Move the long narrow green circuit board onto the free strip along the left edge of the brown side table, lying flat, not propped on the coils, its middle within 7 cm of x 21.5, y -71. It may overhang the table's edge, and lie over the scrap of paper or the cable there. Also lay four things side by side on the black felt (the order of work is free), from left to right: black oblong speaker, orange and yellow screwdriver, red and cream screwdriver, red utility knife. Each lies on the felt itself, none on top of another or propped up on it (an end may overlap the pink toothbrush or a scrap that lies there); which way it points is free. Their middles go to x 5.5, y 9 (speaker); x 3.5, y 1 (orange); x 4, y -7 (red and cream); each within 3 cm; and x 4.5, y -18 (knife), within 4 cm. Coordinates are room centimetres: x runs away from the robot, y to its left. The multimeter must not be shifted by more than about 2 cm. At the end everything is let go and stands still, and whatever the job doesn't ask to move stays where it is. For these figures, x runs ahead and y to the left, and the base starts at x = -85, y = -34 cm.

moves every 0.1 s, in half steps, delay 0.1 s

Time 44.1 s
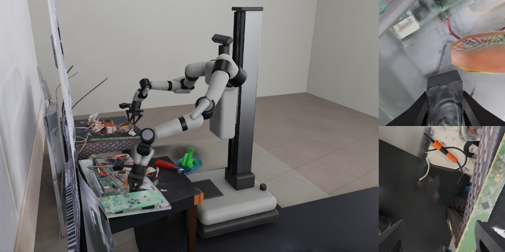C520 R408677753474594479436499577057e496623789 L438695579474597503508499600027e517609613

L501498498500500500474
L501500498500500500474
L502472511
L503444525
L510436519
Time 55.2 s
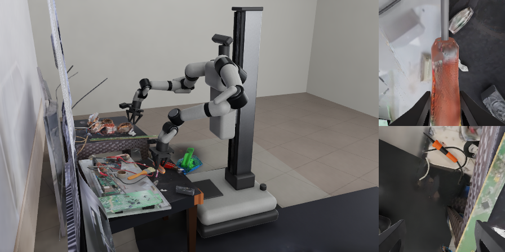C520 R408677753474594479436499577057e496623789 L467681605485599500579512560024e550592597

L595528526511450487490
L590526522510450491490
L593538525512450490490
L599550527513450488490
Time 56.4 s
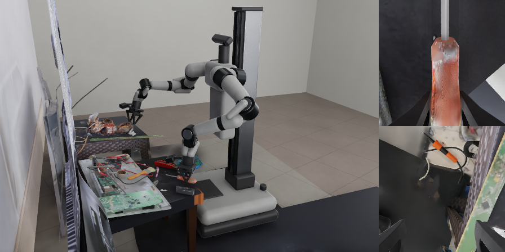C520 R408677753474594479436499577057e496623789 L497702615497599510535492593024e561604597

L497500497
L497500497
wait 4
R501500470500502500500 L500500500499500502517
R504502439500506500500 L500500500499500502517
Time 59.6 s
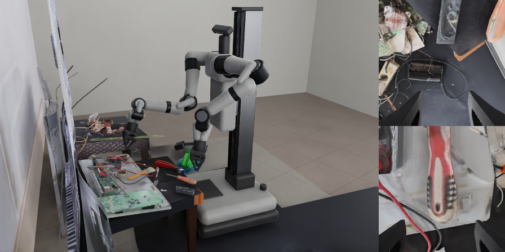C520 R415679663468594489469500595057e497628702 L509674592492600502519500598039e569565596

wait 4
R487520499500496500500
R474540501
R481528506
R485520501501496503500
R486524492e493482485
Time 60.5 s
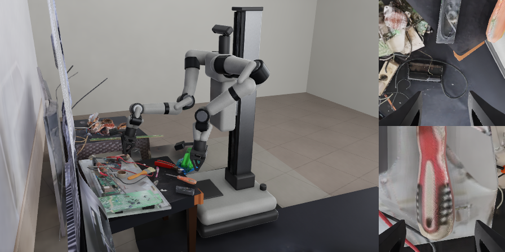C520 R412687664469595490467500595057e494627704 L509674592492600502519500598039e569565596

R485526494e493478480
R496516494
R499508487
R491504490
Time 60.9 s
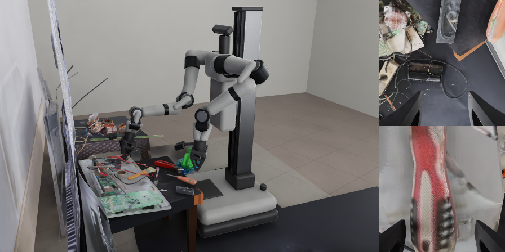C520 R410693665469594490466499594057e493625702 L509674592492600502519500598039e569565596

R491506490
R495508492
R494504493
R493502491e492480486
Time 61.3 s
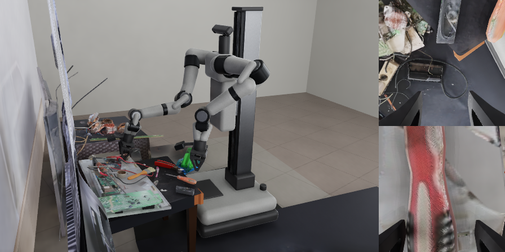C520 R408695664468594490467499594057e491623702 L509674592492600502519500598039e569565596

R493504491e492480486
R498498489
R498492489
R498492493
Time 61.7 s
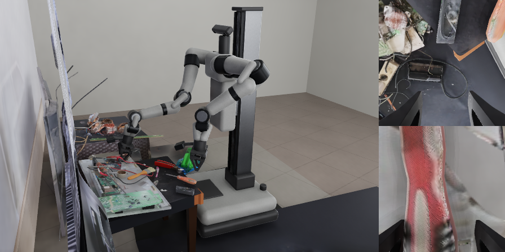C520 R408697664468594490466498594057e490621700 L509674592492600502519500598039e569565596

R498492493
R500494494
R500492494
R500494494
R500496496
R501496498
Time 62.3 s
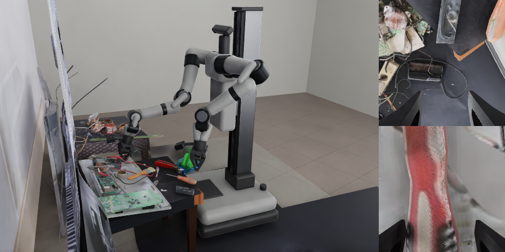C520 R408697663468594490466499594057e490621700 L509674592492600502519500598039e569565596

R498496499
hold
R501496498
R500496500
hold
R500498500501500498460
R500498500501500498460
R500496500500500500460
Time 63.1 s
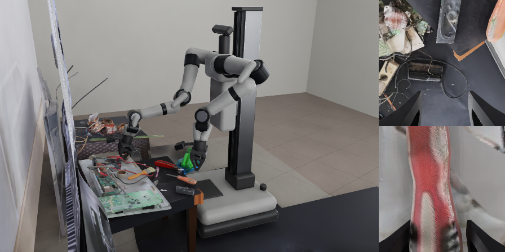C520 R407697663468594490466499594037e489621700 L509674592492600502519500598039e569565596

R499496502500500500469
R502498501500500500469
R500498500500500500469
R509480505
R519458507
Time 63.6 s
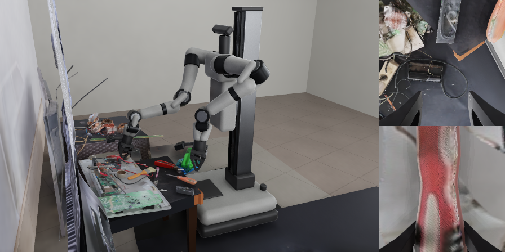C520 R408696663469594490466499594032e490621700 L509674592492600502519500598039e569565596

R526444510
R532444512
R525454512
R522468510
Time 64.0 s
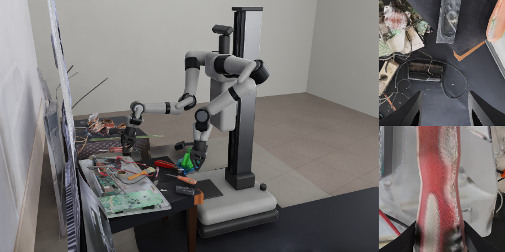C520 R412685664468594489466500594032e497627701 L509674592492600502519500598039e569565596

R512484507
R503494503
R499496504
R499496502
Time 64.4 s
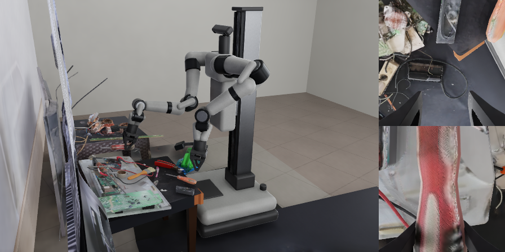C520 R414682665469594489466500594032e499629702 L509674592492600502519500598039e569565596

hold
R499496502
R499496502
R499496502
R500496500
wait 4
R515498495500488500490
R530498490501476498490
R548504486501462496490
R557508490503454497490
